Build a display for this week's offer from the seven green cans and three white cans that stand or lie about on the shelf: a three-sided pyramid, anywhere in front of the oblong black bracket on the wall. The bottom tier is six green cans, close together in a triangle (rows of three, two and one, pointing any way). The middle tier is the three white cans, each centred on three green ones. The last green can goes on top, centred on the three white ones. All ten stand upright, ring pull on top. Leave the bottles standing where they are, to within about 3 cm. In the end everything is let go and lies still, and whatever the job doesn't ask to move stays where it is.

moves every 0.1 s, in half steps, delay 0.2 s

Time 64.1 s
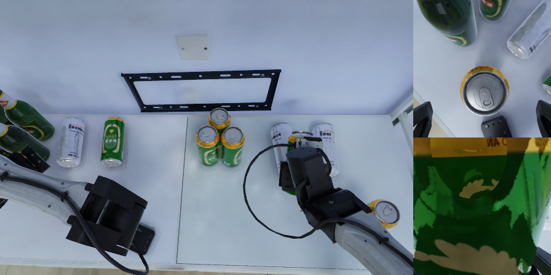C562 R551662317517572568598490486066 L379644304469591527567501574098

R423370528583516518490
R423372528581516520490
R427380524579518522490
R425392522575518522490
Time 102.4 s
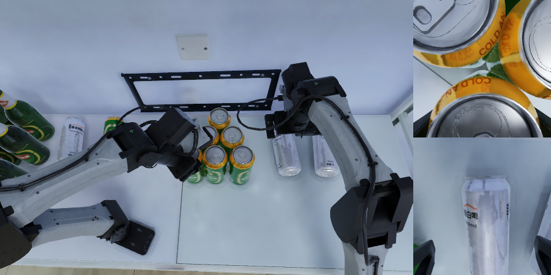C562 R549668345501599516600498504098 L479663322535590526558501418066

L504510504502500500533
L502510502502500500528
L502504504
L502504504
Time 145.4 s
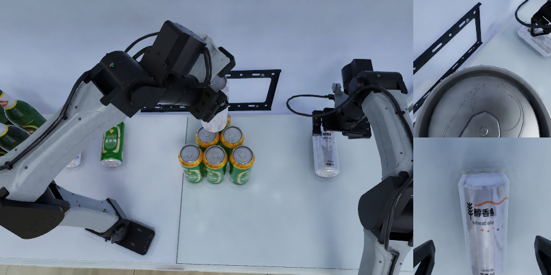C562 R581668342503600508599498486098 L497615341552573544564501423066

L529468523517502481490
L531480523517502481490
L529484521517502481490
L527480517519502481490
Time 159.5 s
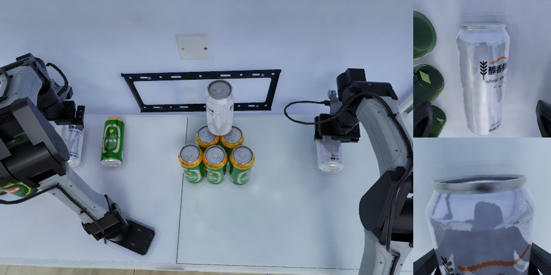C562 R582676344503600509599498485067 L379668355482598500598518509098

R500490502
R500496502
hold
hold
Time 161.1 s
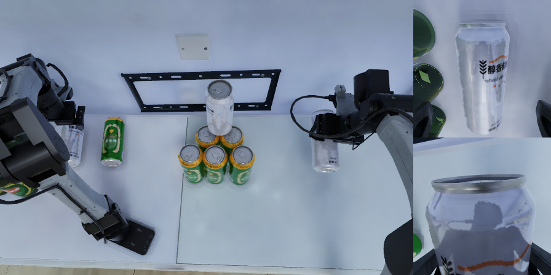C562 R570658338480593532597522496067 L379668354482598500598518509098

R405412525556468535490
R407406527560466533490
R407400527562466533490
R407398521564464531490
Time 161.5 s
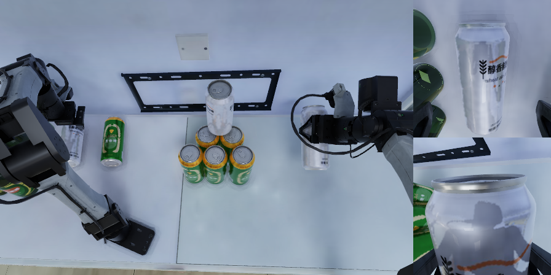C562 R560649336464581546593535511067 L379668354482598500598518509098

R407392519565464529490
R409388516567464527490
R409384514569464525490
R412380510571464525490
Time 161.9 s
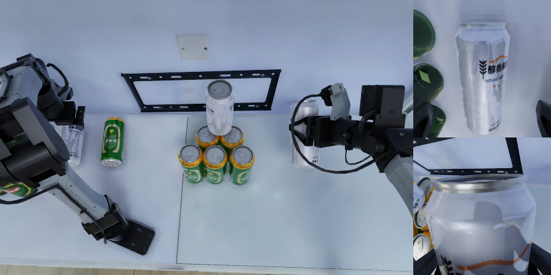C562 R550639335450566556587540530067 L379668354482598500598518509098

R414378506573464522490
R418376502575464520490
R420374498577466520490
R420372494579468520490
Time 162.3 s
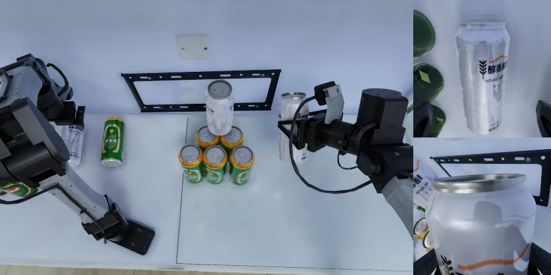C562 R540628333438548563579536550067 L379668354482598500598518509098

R419372490579470518490
R419370484581472520490
R419368480583474520490
R421374474583476524490
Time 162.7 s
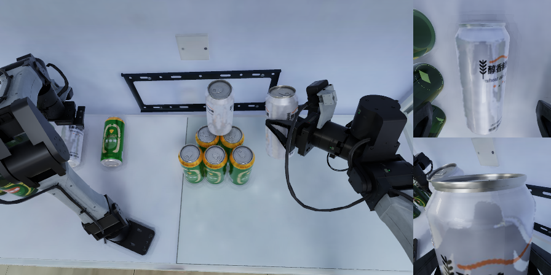C562 R530619330429528564570526566067 L379668354482598500598518509098

R421378472581480524490
R427396474575484524490
R435408475569488525490
R451432486559492523490
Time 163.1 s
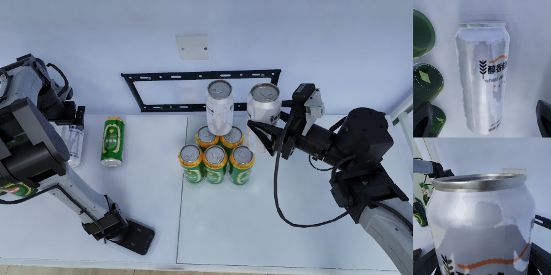C562 R518611327421508560561513578067 L379668354482598500598518509098

R464456500549498520490
R477480513537502516490
R483494517529504515490
R489494517525504513490
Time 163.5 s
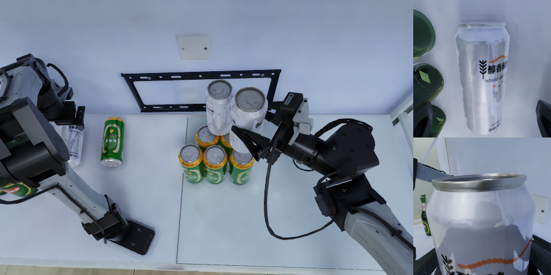C562 R510606323416493554554502584067 L379668354482598500598518509098

R491488514523504513490
R491480512523504513490
R491480512523504513490
R489484511523504511490
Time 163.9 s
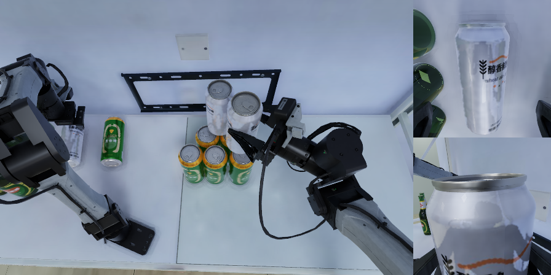C562 R509611324417491554554501584067 L379668354482598500598518509098

R489490513521504511490
R491490512521504511490
R492484510521504511490
R494478508521504511490
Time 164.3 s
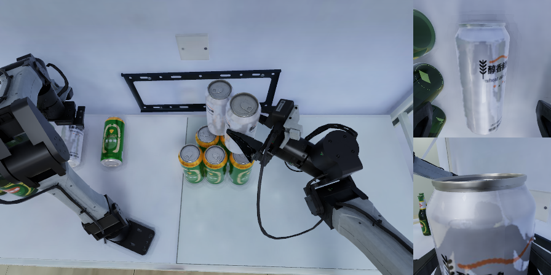C562 R509612324416491554554501584067 L379668354482598500598518509098

R494474508521504511490
R494472508521504511490
R494472508521504511490
R494474508521504511490
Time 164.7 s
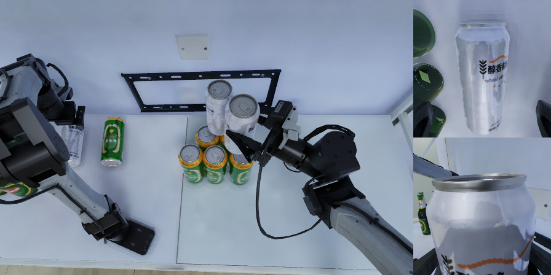C562 R508613325417491554554501584067 L379668354482598500598518509098

R494474508521504511490
R494474508521504511490
R494474508521504511490
R494474508521504511490
R496474506518504509490
R498468502520502509490
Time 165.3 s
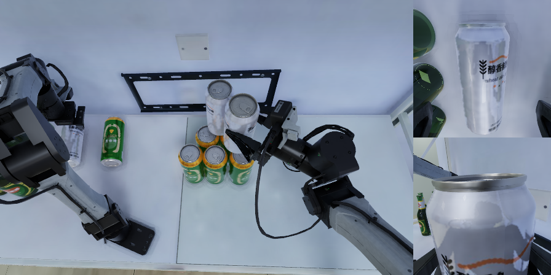C562 R508614325417490555555500584067 L379668354482598500598518509098

R498466500520502509490
R498466500520502509490
R494478502523502511490
R490488502525500511490
R486504505523500511490
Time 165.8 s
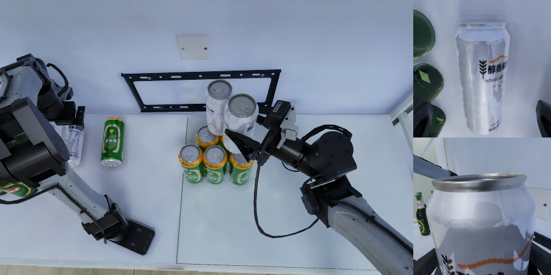C562 R508614326417490555555501583067 L379668354482598500598518509098

R484518507518500509490
R486516505518500509490
R488506503520500509490
R492492500523500511490
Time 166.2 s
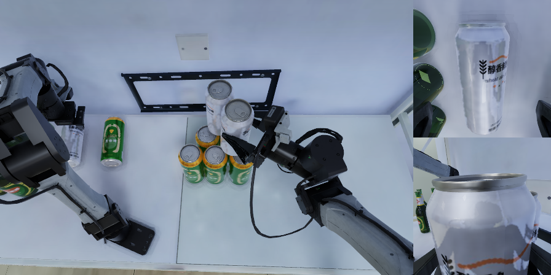C562 R506621327416491554554501584067 L379668354482598500598518509098

R494482500523500511490
R494480498523500511490
R496482496521502511490
R494512498510500506490
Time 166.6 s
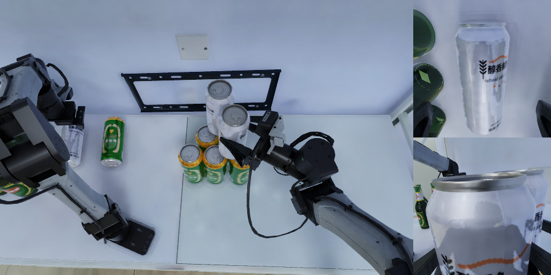C562 R505626327416492554554502584067 L379668354482598500598518509098

R492540502496500502490
R492540504496500500533
R492538504496500500533
R492540504494500500528
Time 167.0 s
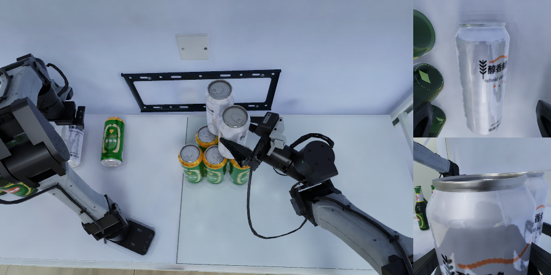C562 R505626327416489554554501584068 L379668354482598500598518509098

R492546506492500498500
R492550506490500498500
R492550506488500499500
R492552506488500499500
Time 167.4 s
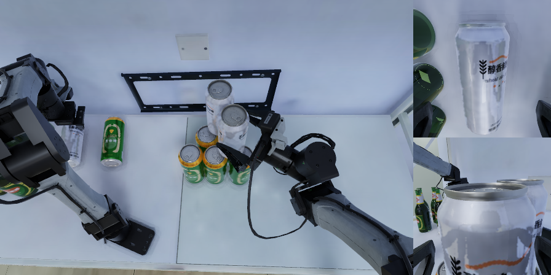C562 R505624327416487553554499584098 L379668354482598500598518509098

R498542504488500497500
R506530500488500497500
R522500493488500497500
R535470482488500497500
R554442467490500496500
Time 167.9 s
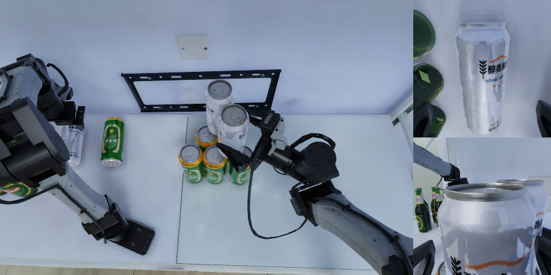C562 R505624327416487553554499584098 L379668354482598500598518509098

R562434459488498497500
R567448445484498497500
R571466434480496495500
R555496445476494495500
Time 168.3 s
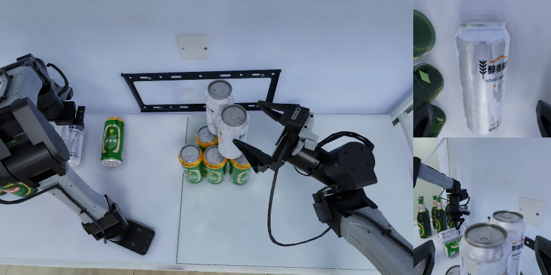C562 R515607320418485555556496583098 L379668354482598500598518509098

R536528462474492495500
R517556483470492497500
R512568497468492498500
R510560500472494499500
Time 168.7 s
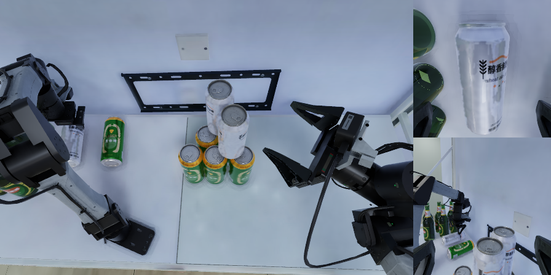C562 R525594308418483555556492582098 L379668354482598500598518509098

R510546500478496499500
R508540498482496499500
R508540502482496499500
R508542504482498499500
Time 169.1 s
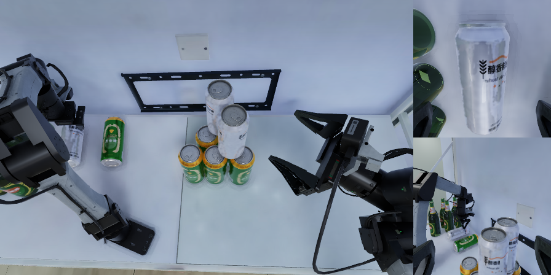C562 R528596306417487554555496583098 L379668354482598500598518509098

R508544504482498501500
R506544508482498501500
R503544512482498501500
R501544516482498501500
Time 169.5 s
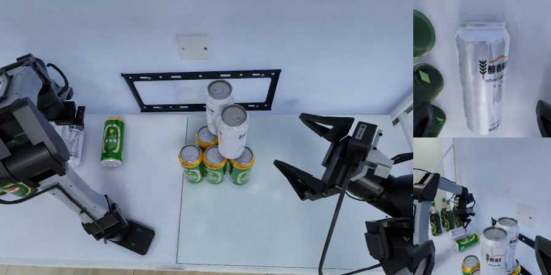C562 R529596303417487554555496583098 L379668354482598500598518509098

R499544516484498499500
R499544516484498499500
R499544516484498499500
R501542516484498501500
R501540516486498501500
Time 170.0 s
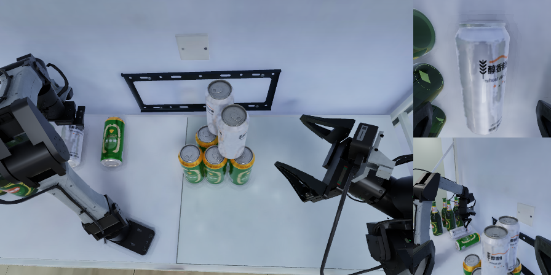C562 R529596303417487554555497583098 L379668354482598500598518509098

R499540516486498501500
R499540516486498501500
R501540516486498501500
R501540516486498501500 L494508506502500500500
R499540516486498499500 L490518510504500502500
R499538516486498499500 L485542511
R499538516486498501500 L478564509
R501538516488498501500 L476576509
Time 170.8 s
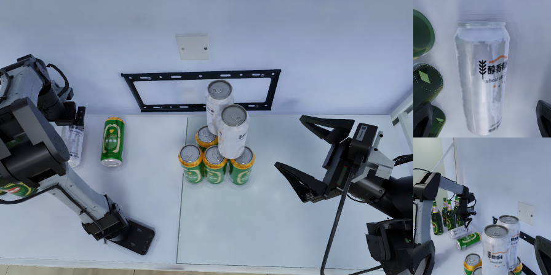C562 R529596303417488554555498584098 L379670354482598500598518509098

R501538516488498501500 L475576511
R501536518488498501500 L479562513506502504500
R499538518488498501500 L481552513506502504500
R499538518486498501500 L485538511504500502500
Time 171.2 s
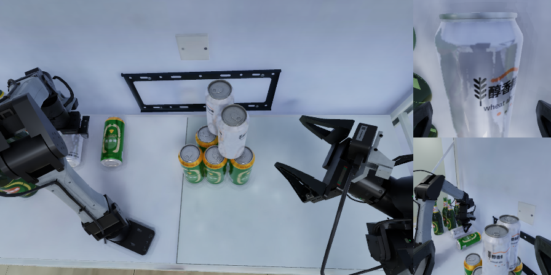C562 R529596303417488554555498584098 L378681353483599497598517509098

R499538518486498501500 L488528507
R499538518486498499500 L490516506502500500460
R501538518486498499500 L492510504502500500460
R499538518486498499500 L492506504502500500460
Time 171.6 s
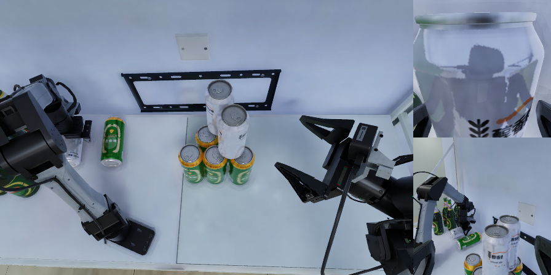C562 R529596303417488554555498584098 L377687353483598498598517508089

R501538518488500501500 L494506504502500500460
R501536518488500501500 L494506504502500500460
R501536518488500501500 L494508504502500500460
R499536518488500501500 L489492511506500504490
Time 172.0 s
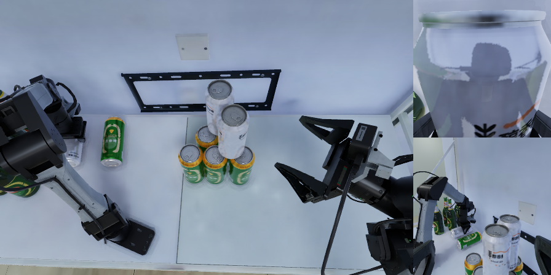C562 R529597303417488554554498584098 L377687353482598498598518508066

R499536518488500501500 L483478517508500508490
R501536518488500501500 L483456515508500508490
R501536518488500501500 L483436515508500508490
R501536518488500501500 L483416517510500508490
R501536518488500501500 L481402519510498510490
R501536518488500501500 L483412517512498509490
R501534518488500501500 L485426513512498509490
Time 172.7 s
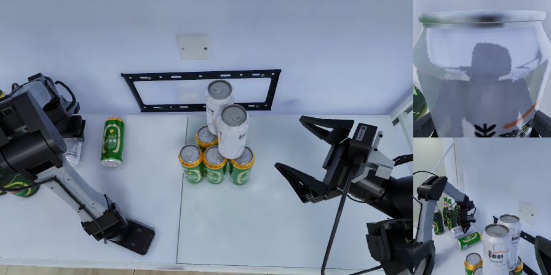C562 R529597303417488554554498584098 L376684353483598496598518508066

R501526514490500500500 L486442509512500509490
R500514508 L487448511510500510490
R500504504 L483450515512498509490
R500504502 L483450517514498509490
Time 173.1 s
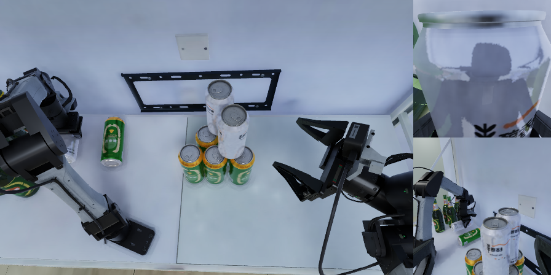C562 R529601305417490554554502584098 L376681353483598496598517508066

R500504502 L483450517514498509490
R500504502 L481448519515498511490
R500504504 L481448519515498511490
R500504504 L481450519515498511490
R500504502 L483450519514498509490
R500504502 L481450519514500509490
R500504502 L481448519515500511490
R500504502 L481448519515498511490
R500504504 L481450519515498511490
R500504502 L483448519515498511490
R500504502 L481448519515498511490
R500504502 L481448519515498511490
R500504502 L481450519515498511490
R500504502 L483450519515498511490
R500504502 L481448519515498511490
R500504502 L481448519515498511490
R500504502 L483450519515500511490
L483450519515500511490
L483450519515498511490
L481450519515498511490
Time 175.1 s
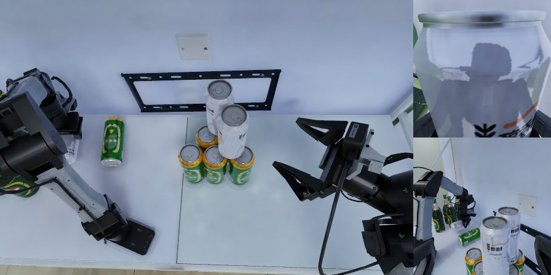C562 R529601305417491554554503584098 L377681353483598495598517508066

L481448519514498509490
L481448519515498511490
L491444516518500507490
L501438516520502503490
L529426511526504493490
L552420503531508484490
L548430502527506487490
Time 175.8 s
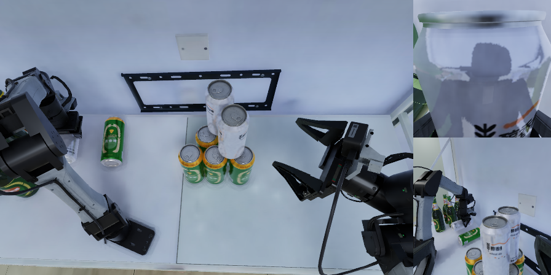C562 R529601305417491555555503584098 L377679353484599498598516508066

L560434497525508483490
L568436499527510479490
L570438501527512477490
L586422500535516472490
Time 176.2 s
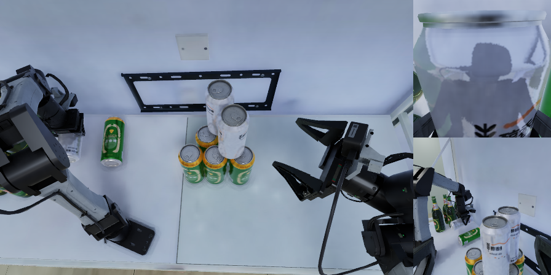C562 R529601305417491555555503584098 L384672351493600506600507507066

L598412501540518468490
L610404501546520466490
L618400500548522464490
L622402500548526462490
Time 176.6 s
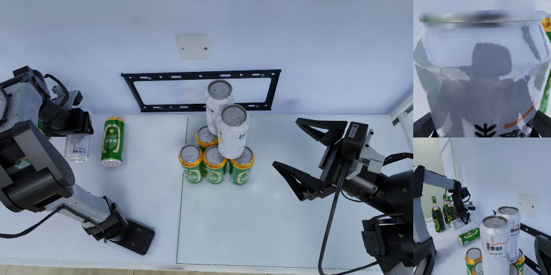C562 R529601305417491555555503584098 L396665348506598517600493502066

L622402502550526460490
L622402502550528460490
L622400500552528459490
L622396500554530461490
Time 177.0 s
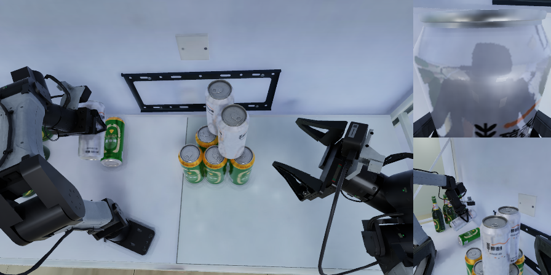C562 R529601305417491554554503584098 L411655345524592532597479490066

L622394498556532461490
L620392496558532461490
L618390494558532461490
L612386495560532463490
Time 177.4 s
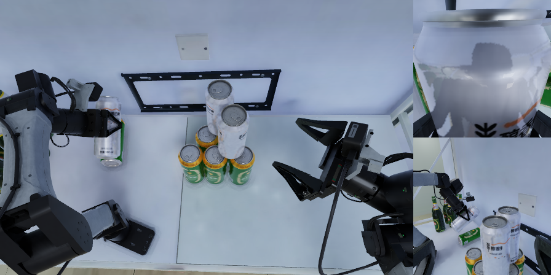C562 R529601305417491554554503584098 L427645342540581543591469473066

L608380497562534463490
L604376497564536465490
L602374495566536465490
L598370491568536467490
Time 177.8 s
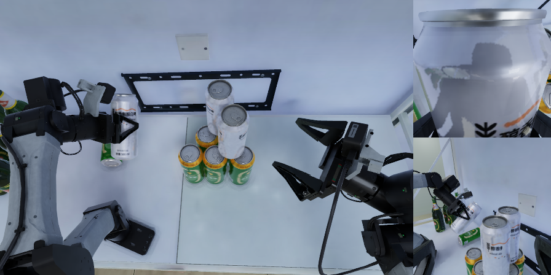C562 R529601305417491554554503584098 L442637338555567550582465456066

L593364487571536469490
L587358486573536470490
L585356486577536470490
L581354484579534470490
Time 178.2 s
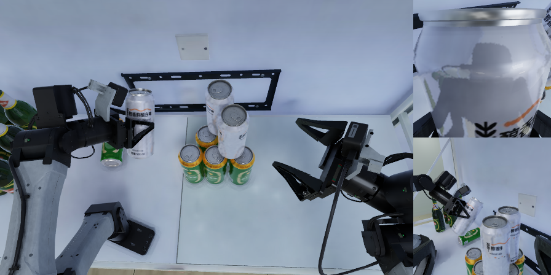C562 R529601305417491554554503584098 L454629334568551552572467438066

L577350480581532468490
L554364489569522473490
L547358488573516472490
L547354486577514470490
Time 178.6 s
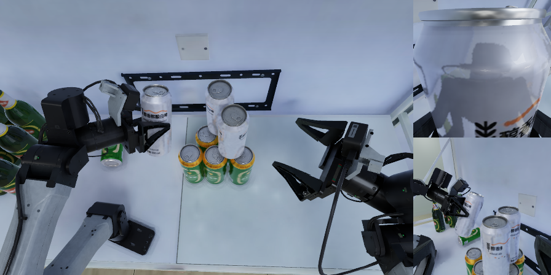C562 R529601305417491554554503584098 L466621330580534549558474423066

L557352475582516466490
L539360480573512468490
L535352482574508464490
L533356484574506460490
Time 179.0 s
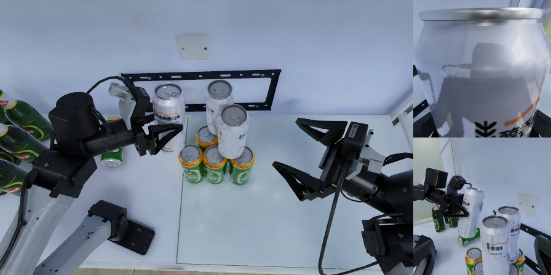C562 R529601305417491554554503584098 L475617328587522545549484414066

L543364476576508458490
L535382478568506461490
L521388487562500461490
L508392494556496461490
